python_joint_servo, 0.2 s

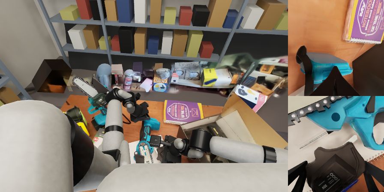R joints -14 48 -65 -121 0 51 -20, 319 -31 58, 10 36 -93, 97 -22 2, 80. L joints -1 -9 6 -90 33 87 3, 503 34 88, 14 -61 -78, 7 -78 62, 0. Torso joints 709. Base. Camera 62 62 702, 70 0 -72, 0 -100 0
right.servo_j([-0.239, 0.833, -1.132, -2.118, -0.003, 0.896, -0.352])
right.gripper.move(0.080)
left.servo_j([-0.012, -0.152, 0.109, -1.565, 0.580, 1.522, 0.058])
left.gripper.move(0.000)
torso.move(0.709)
base.move(0.000, 0.000, 0.000)

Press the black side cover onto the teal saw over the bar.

right.servo_j([-0.279, 0.886, -1.140, -2.229, 0.039, 0.959, -0.348])
right.gripper.move(0.040)
left.servo_j([-0.004, -0.162, 0.116, -1.561, 0.569, 1.527, 0.079])
